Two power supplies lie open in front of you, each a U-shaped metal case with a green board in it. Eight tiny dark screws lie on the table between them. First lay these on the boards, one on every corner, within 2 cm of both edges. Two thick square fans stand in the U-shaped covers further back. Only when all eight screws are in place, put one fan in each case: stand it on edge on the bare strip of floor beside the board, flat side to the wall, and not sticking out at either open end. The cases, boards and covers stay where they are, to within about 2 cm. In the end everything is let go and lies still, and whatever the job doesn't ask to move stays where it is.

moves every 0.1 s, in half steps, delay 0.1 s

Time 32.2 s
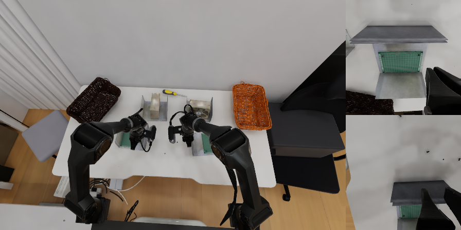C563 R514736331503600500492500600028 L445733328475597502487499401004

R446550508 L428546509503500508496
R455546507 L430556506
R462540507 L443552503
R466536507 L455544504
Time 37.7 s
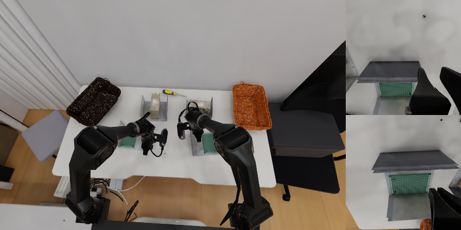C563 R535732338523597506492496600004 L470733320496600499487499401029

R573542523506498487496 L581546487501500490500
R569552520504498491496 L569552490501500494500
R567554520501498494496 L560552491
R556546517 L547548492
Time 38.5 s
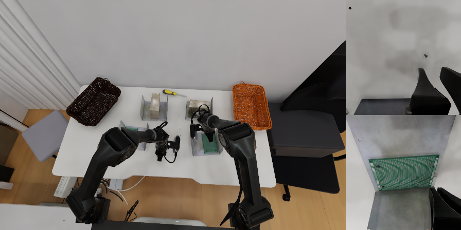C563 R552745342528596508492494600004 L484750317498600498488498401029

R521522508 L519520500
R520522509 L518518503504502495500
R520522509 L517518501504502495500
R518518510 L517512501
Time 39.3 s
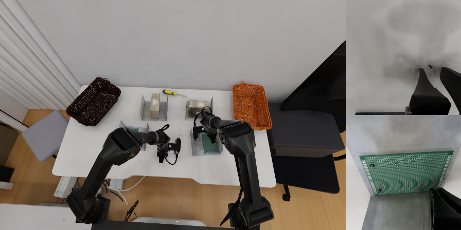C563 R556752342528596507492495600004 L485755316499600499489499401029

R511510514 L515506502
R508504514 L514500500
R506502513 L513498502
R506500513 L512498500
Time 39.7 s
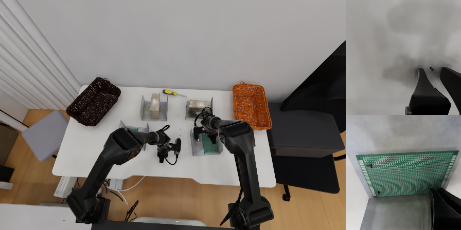C563 R556753342528596507491495599004 L485756317499600499489499401029

R506500513 L510498501
R505500508 L507498500
R503500505 L503500501
L501500502
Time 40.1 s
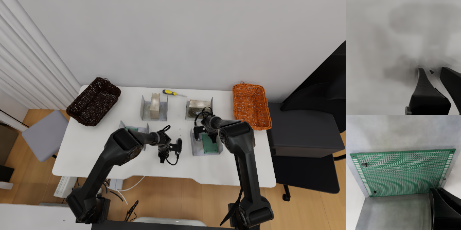C563 R557753343528596508490494599004 L487756317500600500488500401029

hold
hold
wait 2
R500500500502502499526 L499500498498500501471
R500500500502502499526 L499500498498500501471
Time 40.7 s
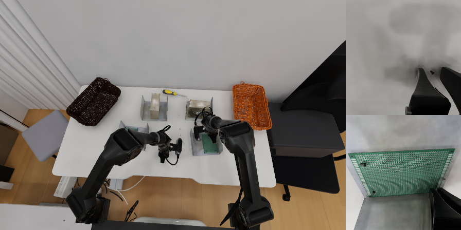C563 R557753344528595509491494599011 L487756317500600500488500401014

R500500500500500500518 L499500498498502501486
hold
hold
hold
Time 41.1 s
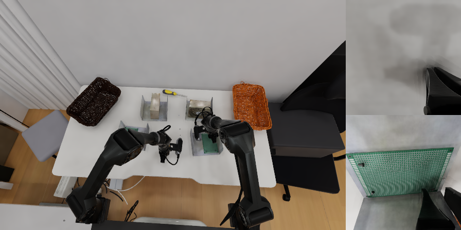C563 R557753344529595509491493599029 L487756317500600501487501401005

hold
R490486499
R478468499
R464452503 L487482506
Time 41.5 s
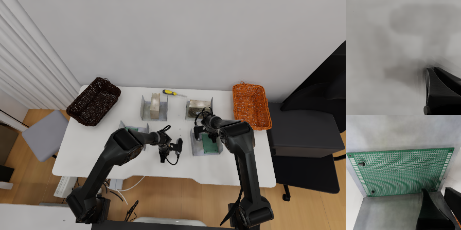C563 R557752344528596509491494599029 L487756317500600500487500401005

R456436509499500503500 L475462513498498501496
R448432511499500506500 L463442521501498502496
R447434509498500508500 L455428526502496503496
R445438506497500511500 L450428529504496507496
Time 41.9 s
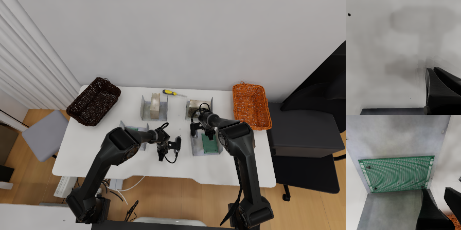C563 R549744346526596509491494599029 L483749319500600500488500401005

R442440505496500512500 L445430529506498510496
R439442508494500513500 L442434531507500512496
R437444509494502513500 L438436534508498514496
R433450506495502515500 L435442536510498513496
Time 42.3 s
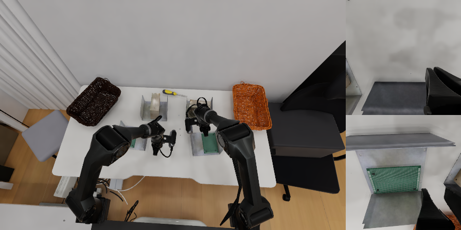C563 R540736348519598506492495600029 L476739324495600503488502401005

R432454505495500515500 L431446536511496514496
R429460507493500516500 L426454539510496515496
R426464506493500516500 L422460541510496515496
R425478504492500514500 L421470544510496515496
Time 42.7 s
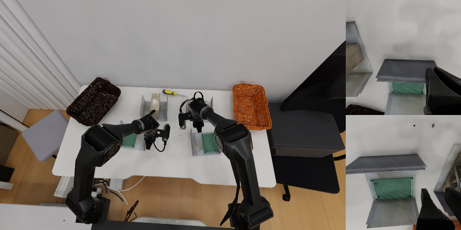C563 R529730351510599505493495600029 L466732331487599508488506401005

R426494502491500512500 L420478545511496514496
R429514499493500511500 L419492548511496514496
R432524500493500511500 L421500547511498514496
R442538501494500509500 L424512548510498513496
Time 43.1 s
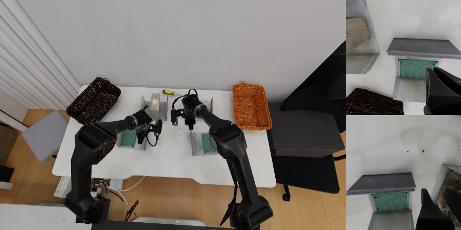C563 R517731353503600503493497600029 L454730338479597513489511401005

R449548501494500509500 L425522547509498511496
R460554499496500505500 L430536543508498509496
R467556497 L436542545509498506496
R475546497 L442546543507500503496
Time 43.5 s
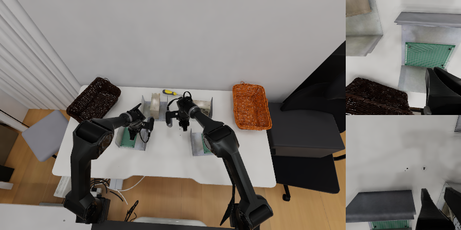C563 R511741353501600500493500600029 L442735344473595515489512401005

R478538499 L446548545
R483532503 L456544539
R484530505 L465538534
R486532504 L473536529
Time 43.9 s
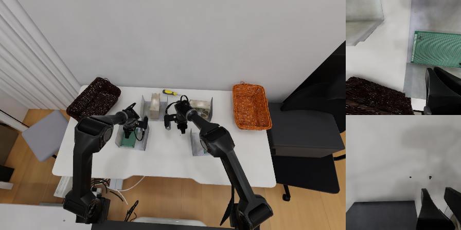C563 R510748353501600499492501600029 L433743349472595515491513401005

R487532501 L478532525
R487520501 L486522518
R488514500 L489520516
R488510503 L489520516
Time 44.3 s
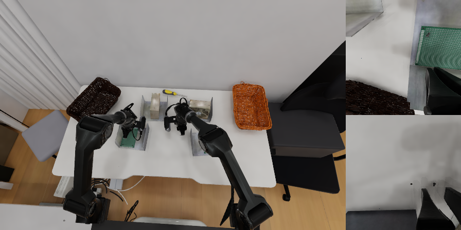C563 R509753352501600499492501600029 L431747351472595515490513401005

R488508503 L489520516
R489506502 L491514515
R490506499 L492514514
R491506501 L494514513
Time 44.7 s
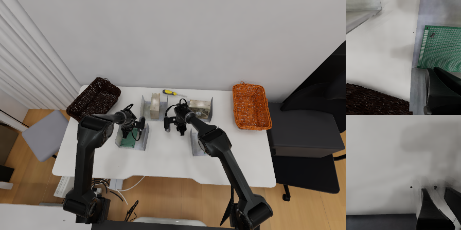C563 R509755353501600499492501600029 L430750352472595515489513401005

R489506502 L493516511
R489506502 L493516511
R491502501 L495510510
R490498499 L497504511
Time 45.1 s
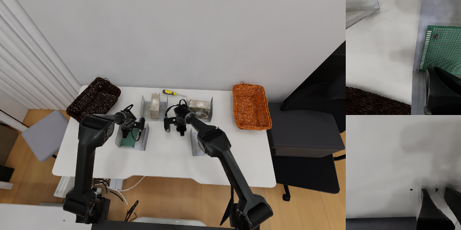C563 R509756353501600499492501600029 L429753352472595515488512401005

R490496499 L499500510
R490496499 L498500508
R490496499 L498500508
R493496500 L498500508
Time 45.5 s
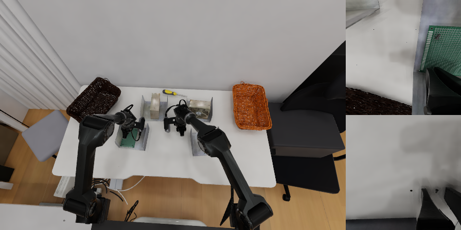C563 R509756353501600500492500600029 L429753353472595516488513402005

R496498500 L499500506
R497498502
hold
hold
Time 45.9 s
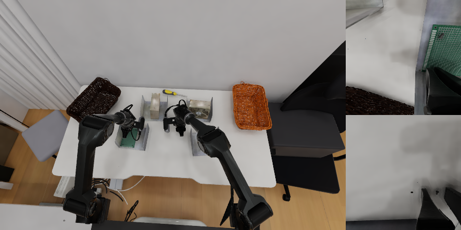C563 R508756353500600500493500600029 L429753354473595517488514402005

hold
hold
hold
R502500499500500500470 L499500498500500500526
R502500499500500500470 L500500500500500500526
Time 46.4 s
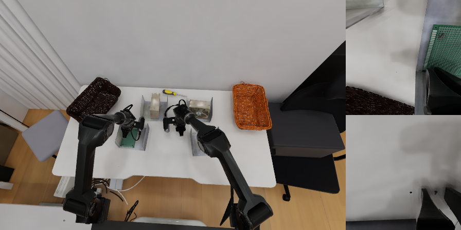C563 R508756353500600500493500600015 L429753354473595517488514402012

R502500499500500500485 L499500498500500500517
hold
hold
hold
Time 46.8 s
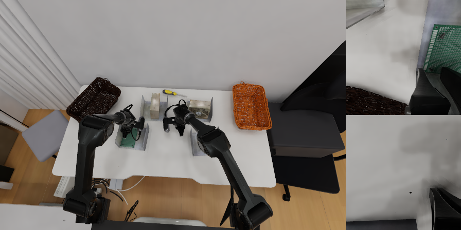C563 R508756353500600500493500600003 L429753354473595517488515402029

hold
L505484497
L510468496
R508478497 L519444500
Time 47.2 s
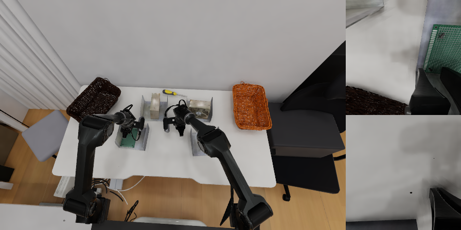C563 R508756353500600500493500600003 L429752354473595517489515402029

R515454498 L528426506
R518432498 L538418505498498501500
R520418502 L546414506497494499500
R525414499 L541428505499484494500
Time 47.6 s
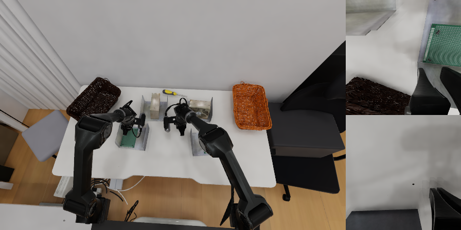C563 R509747352500600501493499600003 L433741355473595517491515402029

R531418497499500498498 L533444503499474491500
R541422491 L522460501500466488500
R545426486 L519466500499464487500
R558438483 L520466502499462487500
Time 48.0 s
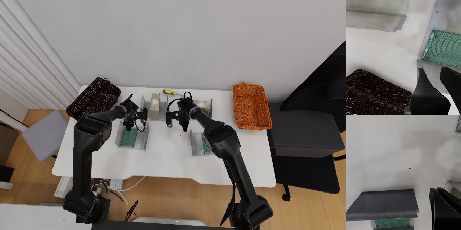C563 R514734351500600501494499600003 L437735356475596513507515401029

R567448482 L518466503499462487500
R576478481 L515468502499462487500
R578504482 L515468502500462486500
R573532485 L514468503500462486500
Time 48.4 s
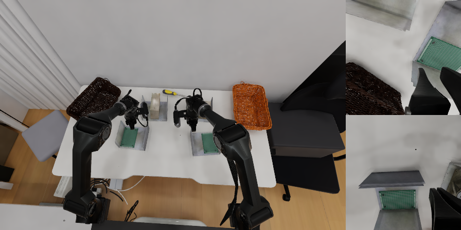C563 R525728347501600499494501600003 L439732356480598508527513405029

R567548487 L514468503500460486500
R557558493 L514468503500462486500
R551562494 L514468503499462487500
R540558496 L515466502499462487500
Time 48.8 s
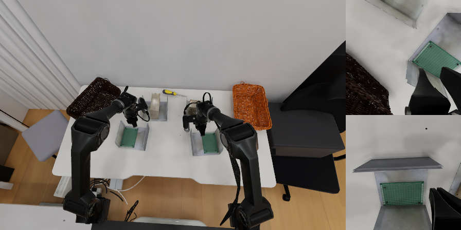C563 R535736344500600500494500600003 L441729356485599504547511412029

R532558494 L515466502500462486500
R526556493 L515466502500462486500
R523550495 L515466505500462486500
R517536497 L512470504500474488500
